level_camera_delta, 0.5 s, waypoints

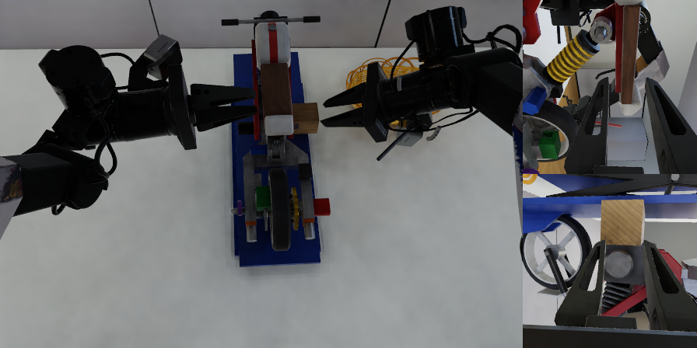R 105 591 400, -82 56 13, -16 0 -99, 31. L -21 463 327, 99 0 14, 0 -100 -1, 31. Camera 684, 0 89 45, 100 0 0

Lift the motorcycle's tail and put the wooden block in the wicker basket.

R500500500500500500522 L531502505499499500501
